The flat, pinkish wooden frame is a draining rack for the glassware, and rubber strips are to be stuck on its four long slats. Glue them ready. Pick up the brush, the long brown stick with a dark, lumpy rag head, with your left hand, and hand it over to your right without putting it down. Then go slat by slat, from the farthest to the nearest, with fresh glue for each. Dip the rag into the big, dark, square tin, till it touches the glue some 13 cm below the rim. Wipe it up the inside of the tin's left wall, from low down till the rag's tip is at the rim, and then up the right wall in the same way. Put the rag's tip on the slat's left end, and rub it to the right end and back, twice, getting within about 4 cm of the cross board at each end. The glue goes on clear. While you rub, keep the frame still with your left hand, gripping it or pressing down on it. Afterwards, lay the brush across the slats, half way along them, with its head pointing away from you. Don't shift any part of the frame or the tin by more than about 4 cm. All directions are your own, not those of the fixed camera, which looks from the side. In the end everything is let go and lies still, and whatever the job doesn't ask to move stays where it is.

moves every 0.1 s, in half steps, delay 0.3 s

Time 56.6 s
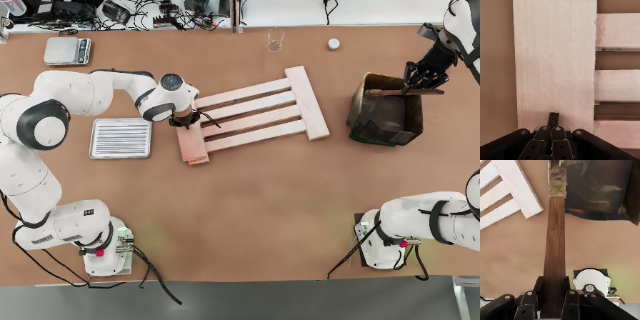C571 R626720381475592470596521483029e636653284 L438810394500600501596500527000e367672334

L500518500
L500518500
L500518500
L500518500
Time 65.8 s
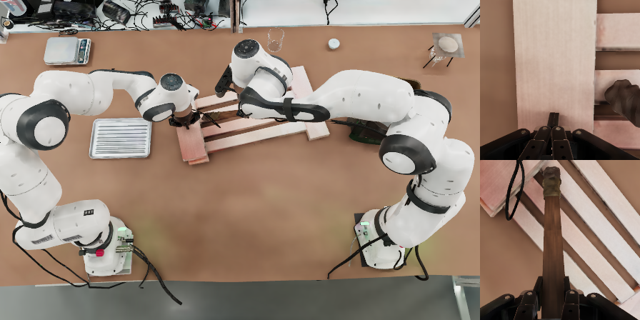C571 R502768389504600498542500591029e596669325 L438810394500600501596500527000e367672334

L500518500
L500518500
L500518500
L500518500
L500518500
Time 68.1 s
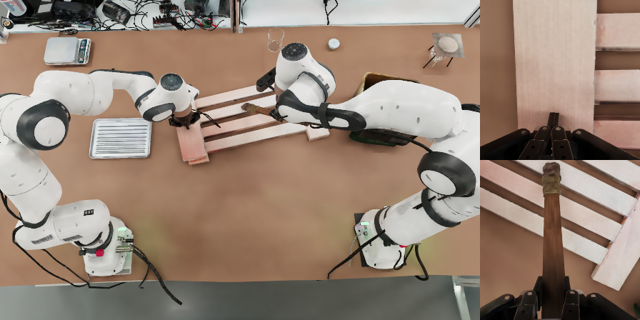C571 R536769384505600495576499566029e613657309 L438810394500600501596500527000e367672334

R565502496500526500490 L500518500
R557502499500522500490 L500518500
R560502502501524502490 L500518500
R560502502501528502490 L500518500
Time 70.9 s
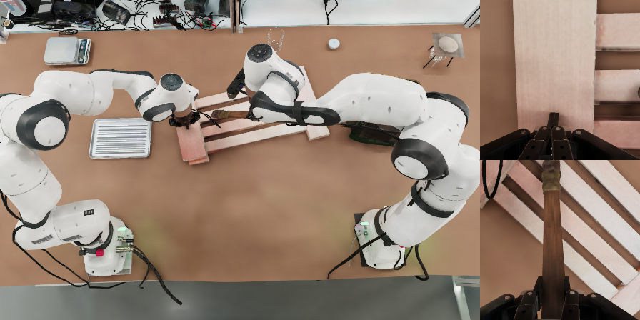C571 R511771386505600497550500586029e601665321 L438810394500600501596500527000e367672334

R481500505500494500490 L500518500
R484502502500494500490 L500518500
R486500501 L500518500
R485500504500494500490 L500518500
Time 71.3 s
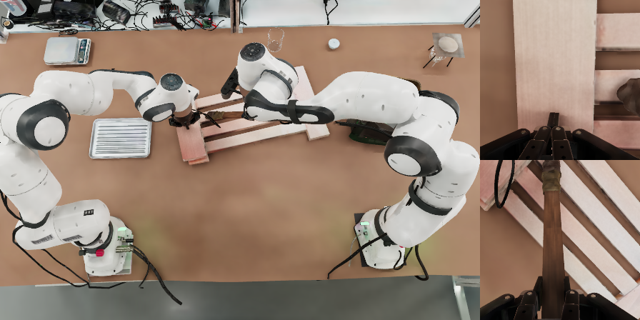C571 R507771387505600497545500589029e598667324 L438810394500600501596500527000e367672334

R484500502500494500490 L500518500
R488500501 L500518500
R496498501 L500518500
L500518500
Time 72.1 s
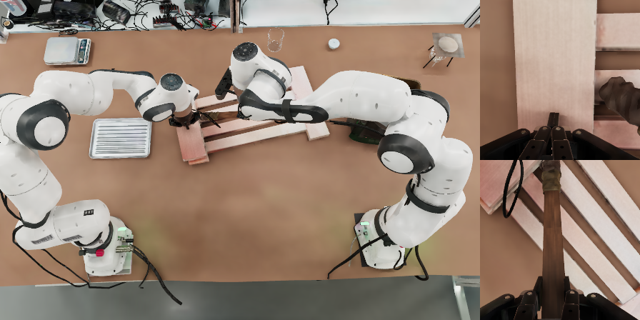C571 R503771388505600498541500591029e596669325 L438810394500600501596500527000e367672334

L500518500
L500518500
L500518500
L500518500
L500518500
L500518500
L500518500
R515502496500504500490 L500518500
R532502493500508500490 L500518500
R556502488500516500490 L500518500
R566502485500522500490 L500518500
R565502483501522502490 L500518500
R563502484500522503490 L500518500
R566502485500524503490 L500518500
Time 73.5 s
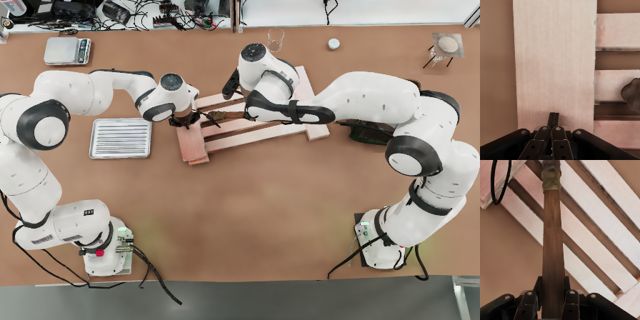C571 R511771387506600497548500587029e600666323 L438810394500600501596500527000e367672334

R564502489501522502490 L500518500
R563502487501522502490 L500518500
R565502486501526502490 L500518500
R564502492501526502490 L500518500
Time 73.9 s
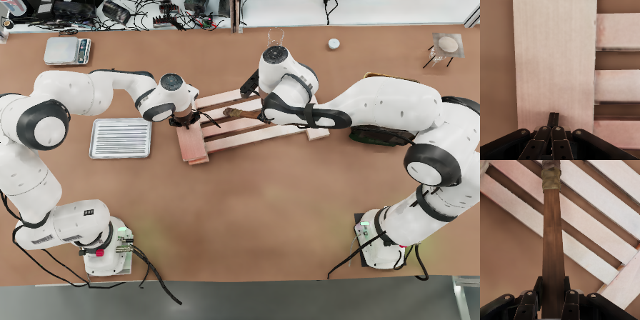C571 R525771384505600496562500578029e607660315 L438810394500600501596500527000e367672334

R565502493501526502490 L500518500
R563502490500526500490 L500518500
R559500495501524502490 L500518500
R559500498501526502490 L500518500
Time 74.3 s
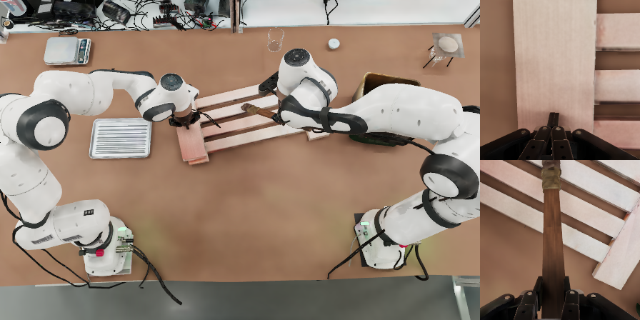C571 R537772382505600496574499568029e613657308 L438810394500600501596500527000e367672334

R562502498500528503490 L500518500
R554502499501522502490 L500518500
R554500504501524502490 L500518500
R556502505501530502490 L500518500
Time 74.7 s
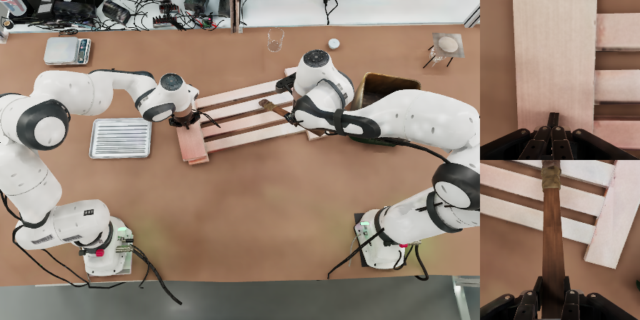C571 R551772381504600495586499551029e619654301 L438810394500600501596500527000e367672334

R552502508500524500490 L500518500
R535502503501516502490 L500518500
R517502499501514502490 L500518500
R495502496501498502490 L500518500
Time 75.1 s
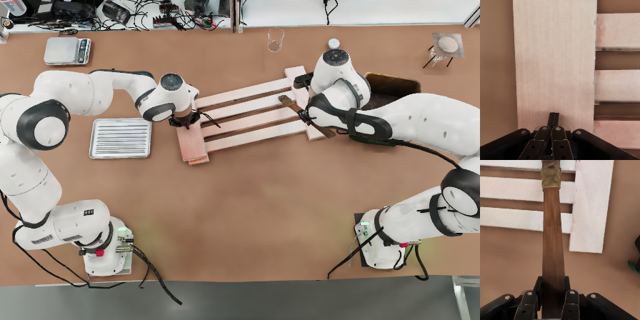C571 R563772382503600494594499534029e622653296 L438810394500600501596500527000e367672334

R465502494501482502490 L500518500
R432502489500472500490 L500518500
R426502496500470500490 L500518500
R446502501498476501490 L500518500
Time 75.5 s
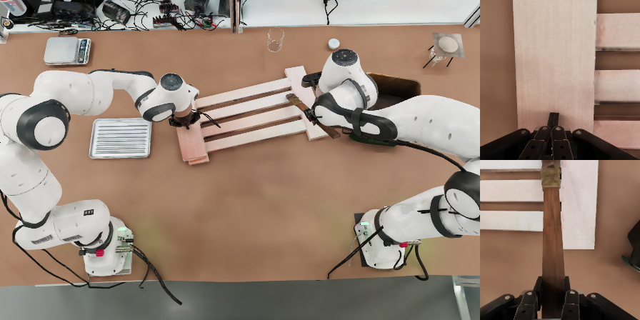C571 R567773382502600494596500529029e624653294 L438810394500600501596500527000e367672334

R446500501498476501490 L500518500
R438500502500472500490 L500518500
R434500503500476500490 L500518500
R436502506499478498490 L500518500
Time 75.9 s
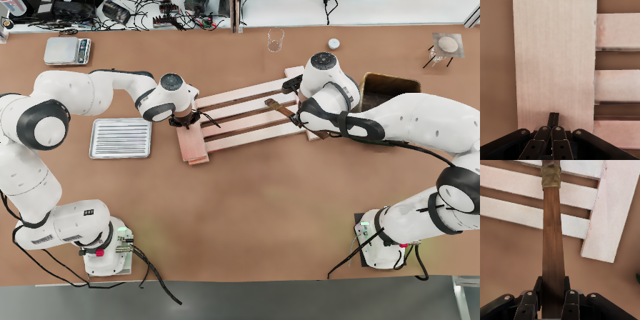C571 R553773380503600495587500550029e619654300 L438810394500600501596500527000e367672334

R440500513500476500490 L500518500
R430500511500476500490 L500518500
R430502511500476500490 L500518500
R434500515500474500490 L500518500
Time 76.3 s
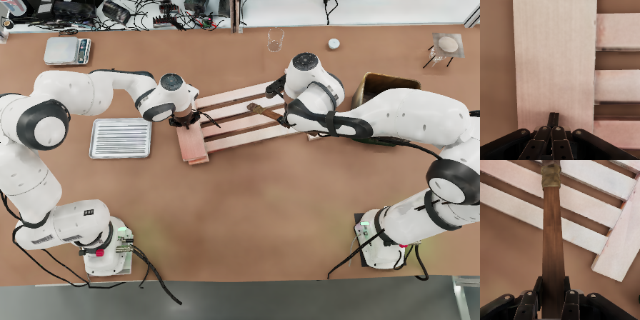C571 R540773380504600496576500566029e615656306 L438810394500600501596500527000e367672334

R428500517500474500490 L500518500
R427500516499476498490 L500518500
R428500517499478498490 L500518500
R429500519500478500490 L500518500
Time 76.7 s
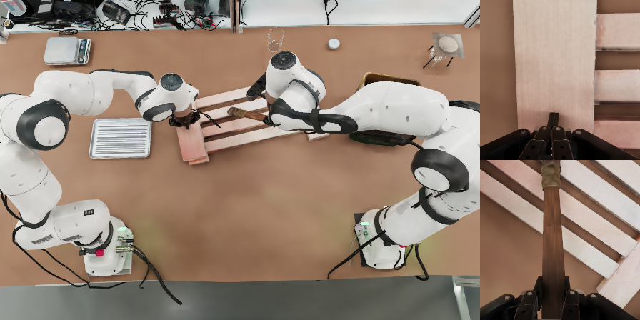C571 R526773382505600497561500579029e608659314 L438810394500600501596500527000e367672334

R432502519500478500490 L500518500
R439504516500480500490 L500518500
R461502512499490498490 L500518500
R495460506 L500518500
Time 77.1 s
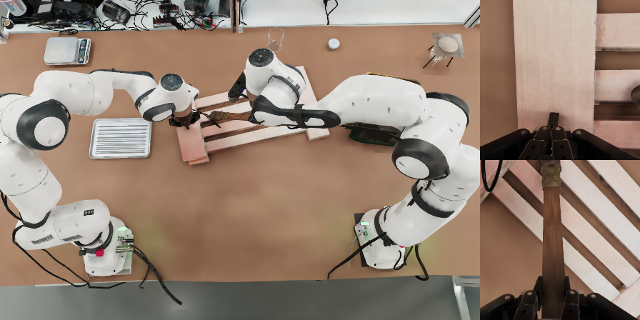C571 R511774385505600498547500588029e601665321 L438810394500600501596500527000e367672334

R517418502 L500518500
R513430497 L500518500
R504478495 L500518500
R494520499 L500518500
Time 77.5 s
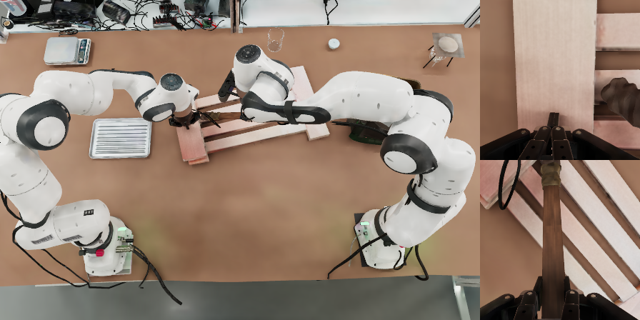C571 R506770387506600498541500591029e597669325 L438810394500600501596500527000e367672334

R496512505 L500518500
R500494503 L500518500
L500518500
R499506498 L500518500
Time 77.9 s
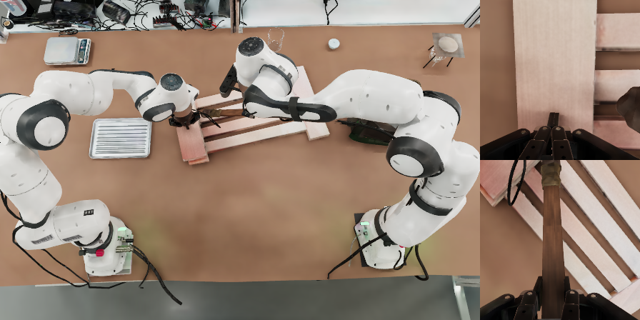C571 R507765387506600497541500591029e599666323 L438810394500600501596500527000e367672334

R497504500 L500518500
L500518500
L500518500
L500518500
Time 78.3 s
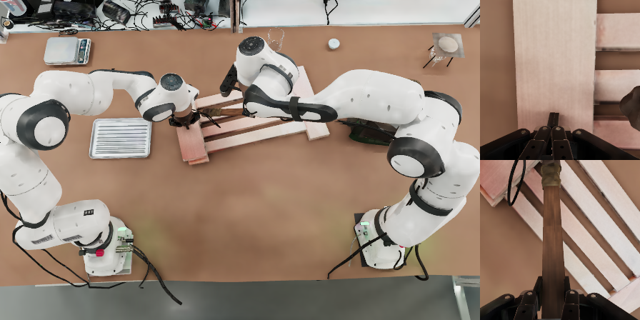C571 R507764387506600497541500591029e599666323 L438810394500600501596500527000e367672334

L500518500
L500518500
R514492495499504498490 L500518500
R529484488497510500490 L500518500
R550470480496516498490 L500518500
R562464476496520495490 L500518500
R562466473495520494490 L500518500
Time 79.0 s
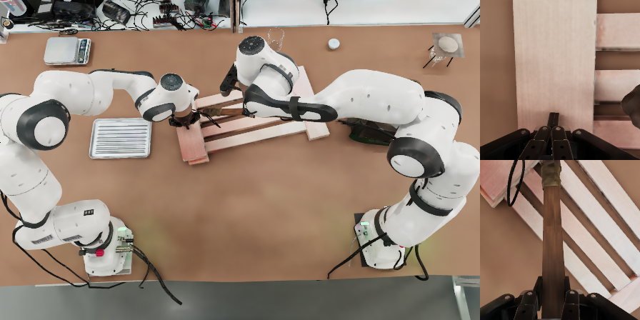C571 R508763386506600497543500590029e600666322 L438810394500600501596500527000e367672334

R571460471494524495490 L500518500
R585454470492530493490 L500518500
R597444472492532493490 L500518500
R589444472491534494490 L500518500
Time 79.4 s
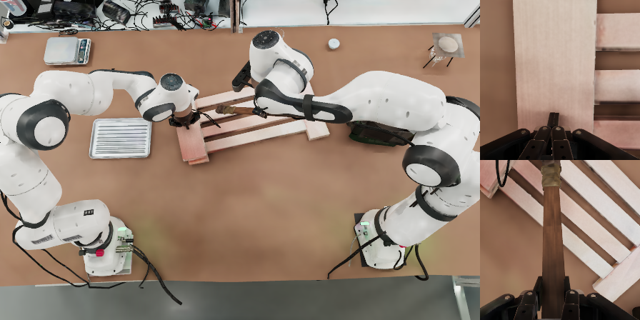C571 R518757383509599493554501584029e605661316 L438810394500600501596500527000e367672334

R589448478489534496490 L500518500
R591448484489534496490 L500518500
R592446488489534496490 L500518500
R593446490489534496490 L500518500
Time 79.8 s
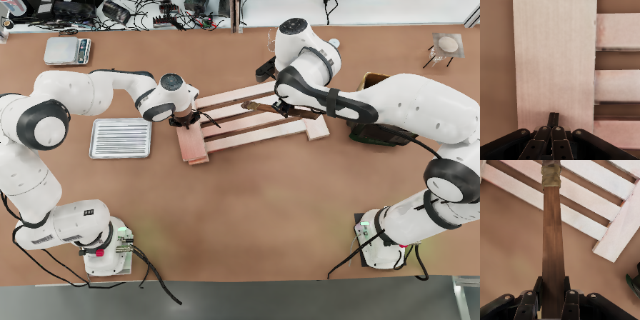C571 R538745377510598484575503566029e615656305 L438810394500600501596500527000e367672334

R592448495488534497490 L500518500
R591448501489534498490 L500518500
R578456503492530499490 L500518500
R566460505492524499490 L500518500
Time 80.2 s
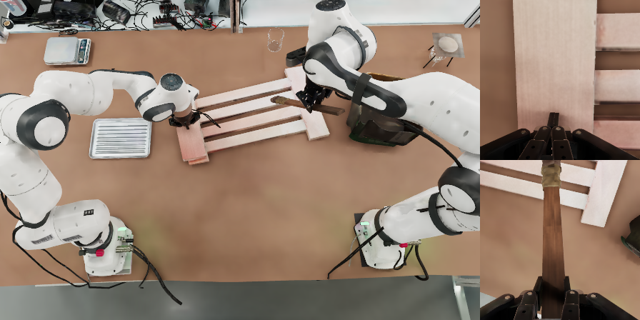C571 R557733375507596474589505545029e622654298 L438810394500600501596500527000e367672334

R557468502492522499490 L500518500
R560468507493522500490 L500518500
R563468507493520500490 L500518500
R562466506493520500490 L500518500
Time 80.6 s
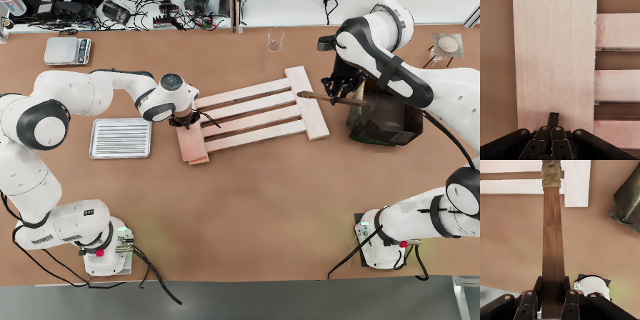C571 R573724376502594466597507525029e626653294 L438810394500600501596500527000e367672334

R560470510493520500490 L500518500
R563472510493520500490 L500518500
R563472507493518500490 L500518500
R562474508494516502490 L500518500
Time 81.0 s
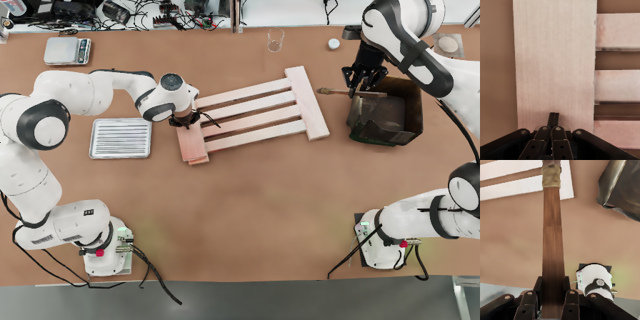C571 R585717378496592462599508509029e628653294 L438810394500600501596500527000e367672334

R563476510496516501490 L500518500
R564478509494516502490 L500518500
R566480507496512501490 L500518500
R569482505496510501490 L500518500
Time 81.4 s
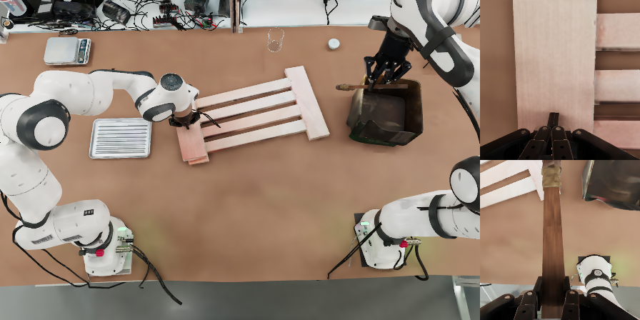C571 R599712380489591459599510495029e630653294 L438810394500600501596500527000e367672334

R570484502496510501490 L500518500
R570490497496506501490 L500518500
R571496494 L500518500
R570500489499502498490 L500518500
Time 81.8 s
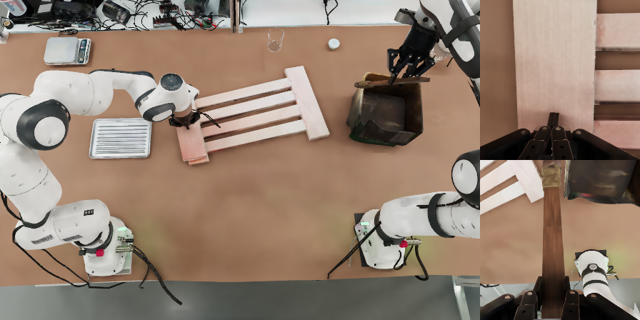C571 R612708381484589458598510485029e631653295 L438810394500600501596500527000e367672334

R563518487 L500518500
R561536484 L500518500
R552548486 L500518500
R532558493500498497490 L500518500
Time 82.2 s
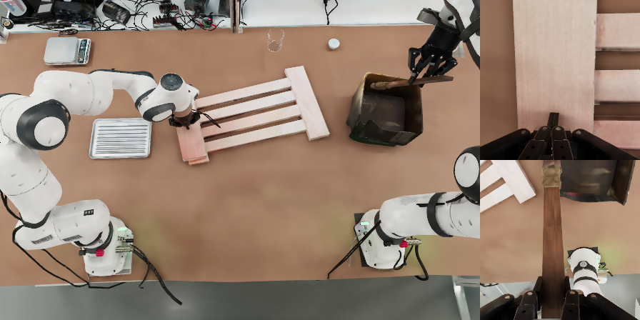C571 R627707380482589457598511482029e633653295 L438810394500600501596500527000e367672334

R516564495 L500518500
R506574495 L500518500
R508574494500500497490 L500518500
R508572494 L500518500
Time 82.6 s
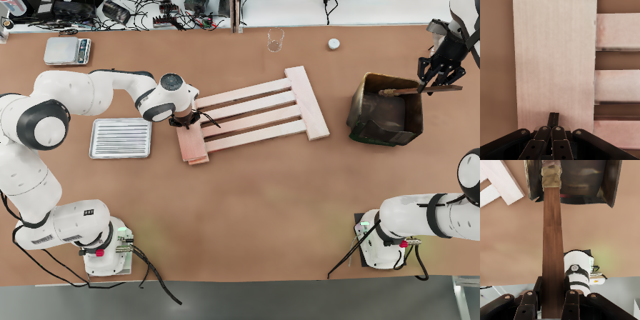C571 R635717378483588456598510482029e634653293 L438810394500600501596500527000e367672334

R506572495 L500518500
R506574495502500496490 L500518500
R508574497 L500518500
R506572495 L500518500
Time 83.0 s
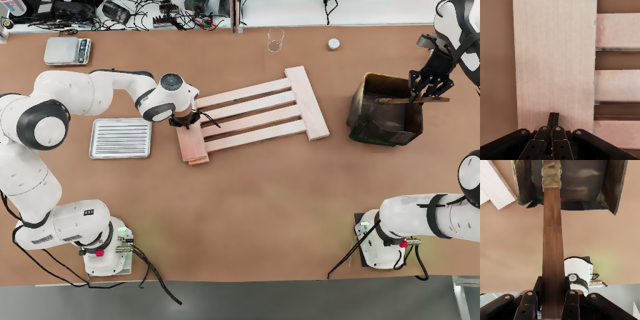C571 R636731378484588456598509482029e634653292 L438810394500600501596500527000e367672334

R505564496 L500518500
R506556498 L500518500
R504536499 L500518500
R503522500 L500518500
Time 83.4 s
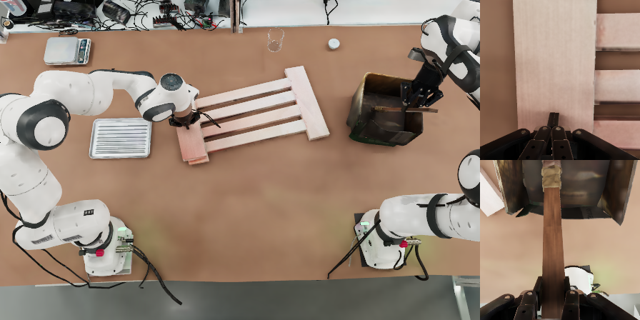C571 R637746377485589457598508482029e634653293 L438810394500600501596500527000e367672334

R495500504501498504490 L500518500
R485490507502498509490 L500518500
R470482510502500516490 L500518500
R463480511502500519490 L500518500
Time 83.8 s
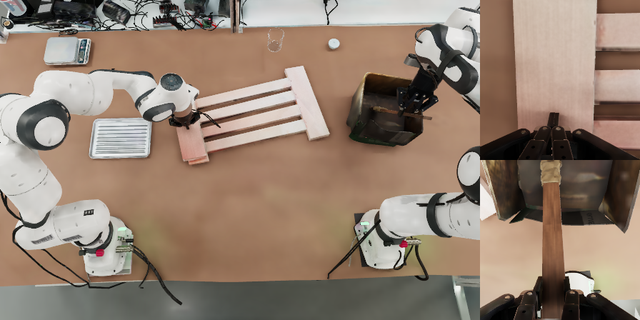C571 R637752377485589457598508482029e634653294 L438810394500600501596500527000e367672334

R470492507501500514490 L500518500
R481504505500500507490 L500518500
R486480501 L500518500
R488450501 L500518500
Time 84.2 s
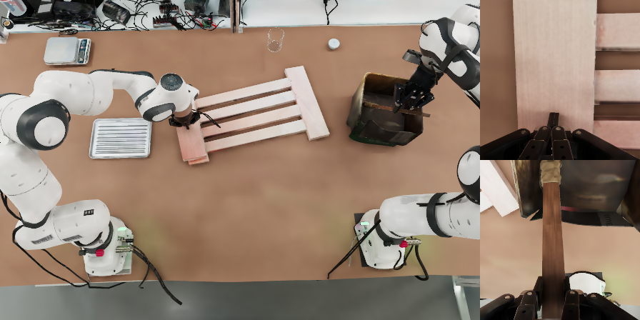C571 R631749379475588459597519483029e634653294 L438810394500600501596500527000e367672334

R487414500 L500518500
R486404498 L500518500
R487408500 L500518500
R488410501 L500518500
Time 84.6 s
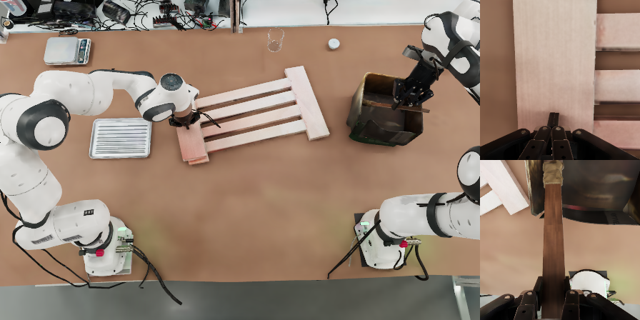C571 R629743380474587459596521483029e634653294 L438810394500600501596500527000e367672334

R488420501 L500518500
R487430500 L500518500
R490466500 L500518500
R497492500 L500518500
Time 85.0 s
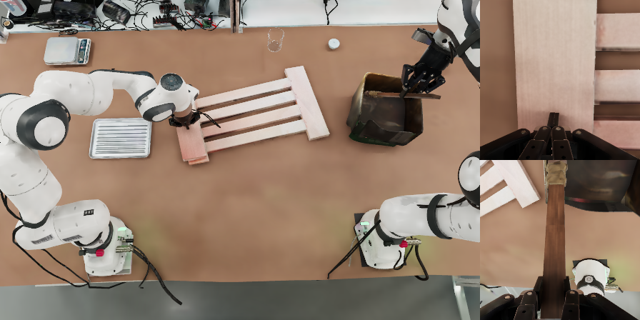C571 R627724380474587459596521483029e634653292 L438810394500600501596500527000e367672334

R501506502 L500518500
L500518500
L500518500
L500518500
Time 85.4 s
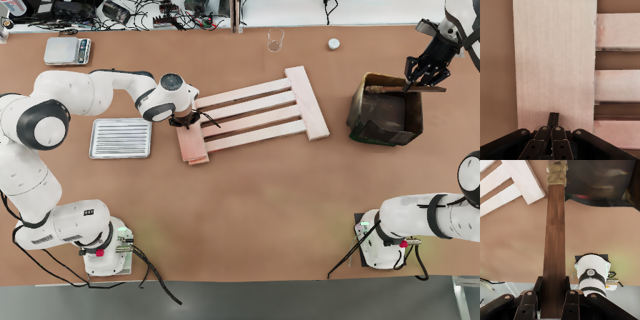C571 R625717380474587459596521483029e634653292 L438810394500600501596500527000e367672334

L500518500
L500518500
L500518500
L500518500
L500518500
L500518500
L500518500
R516516495498500491490 L500518500
R532530493494500482490 L500518500
R542550493495500476490 L500518500
R542558496495500476490 L500518500
R544562494496500475490 L500518500
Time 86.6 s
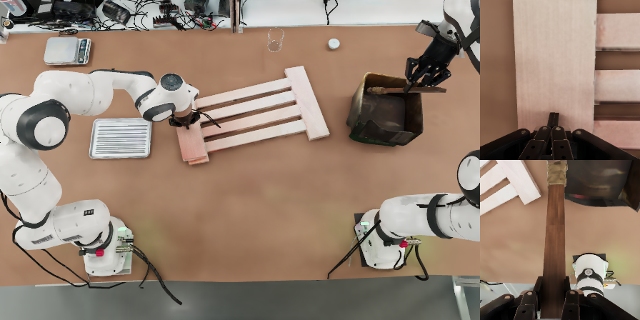C571 R627719380477588458597517482029e634653293 L438810394500600501596500527000e367672334

R539562495496500478490 L500518500
R535562496497500480490 L500518500
R536564495497500480490 L500518500
R539564495499500478490 L500518500
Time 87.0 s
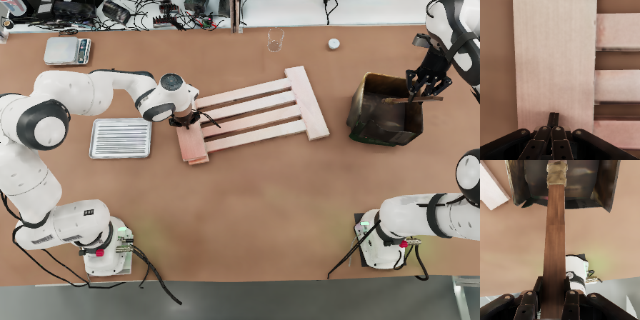C571 R636730378492588454598500482029e633653294 L438810394500600501596500527000e367672334

R539562495497500480490 L500518500
R529544498497500487490 L500518500
R523524500500500493490 L500518500
R523508500501500494490 L500518500
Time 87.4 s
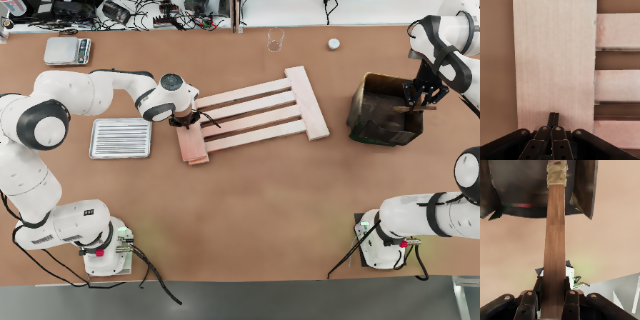C571 R644743376505587452597485482029e633653295 L438810394500600501596500527000e367672334

R522482496 L500518500
R516462498 L500518500
R514424499 L500518500
R513404497 L500518500
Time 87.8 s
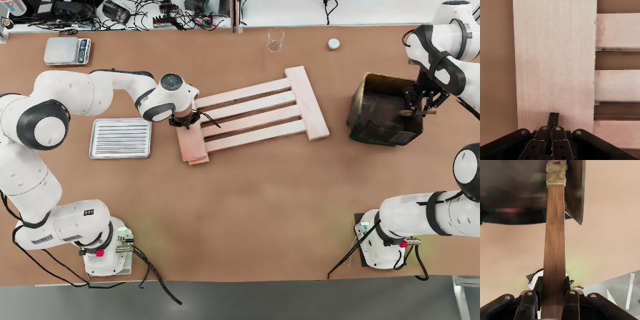C571 R648748376509586450596480483029e633653297 L438810394500600501596500527000e367672334

R513402497 L500518500
R512408499 L500518500
R514422499 L500518500
R514428499 L500518500
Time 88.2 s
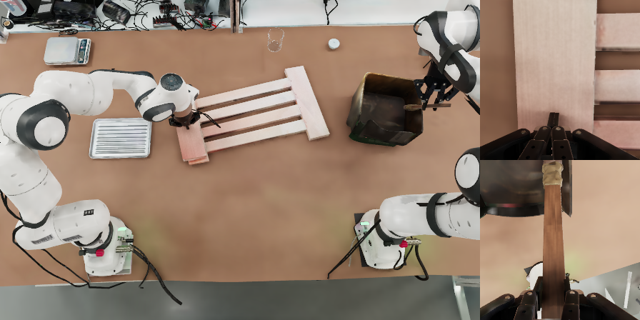C571 R650733375509587451596480483029e633653294 L438810394500600501596500527000e367672334

R502432499503494510490 L500518500
R484428499506490521490 L500518500
R457454500506484518490 L500518500
R438482502506478511490 L500518500
